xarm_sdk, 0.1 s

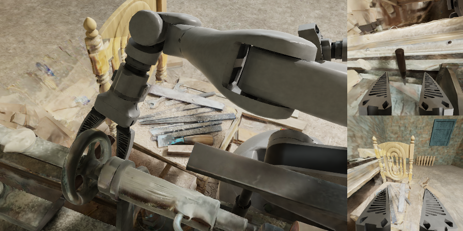R 338 -274 287, 93 -3 -36, -3 -100 1, 119. L 632 306 333, 26 53 -81, -96 20 -18, 119. Camera 316 634 981, 22 -60 -77, -94 -34 0
right.set_servo_cartesian([338.0, -273.9, 287.0, 178.4, -68.7, -0.1])
right.set_gripper_position(845)
left.set_servo_cartesian([632.3, 305.6, 333.2, -167.5, 34.0, -94.6])
left.set_gripper_position(844)

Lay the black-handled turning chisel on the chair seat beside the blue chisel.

left.set_servo_cartesian([641.1, 321.1, 350.1, -163.7, 36.8, -88.9])
